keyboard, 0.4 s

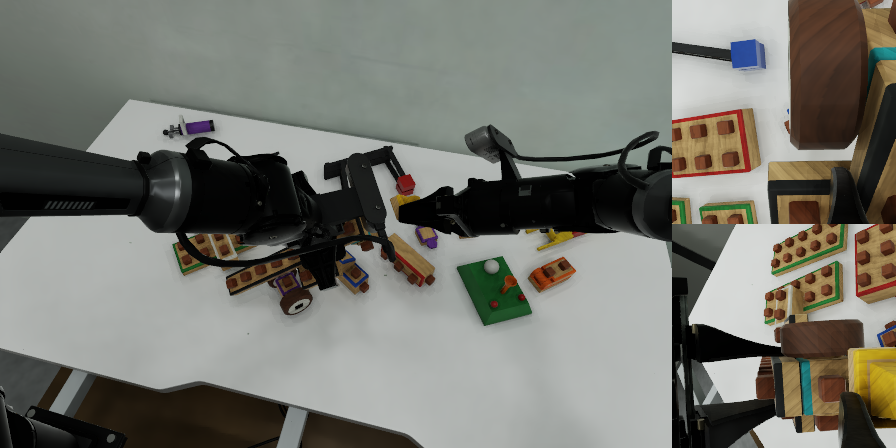R 103 435 320, -80 52 31, 60 70 39, 31. L -10 469 304, 23 90 38, 29 31 -91, 31. Camera 643, 0 82 57, 100 0 0

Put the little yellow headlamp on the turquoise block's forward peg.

R> a9 f2 s6 i1 q1 j1 x31 L> x31
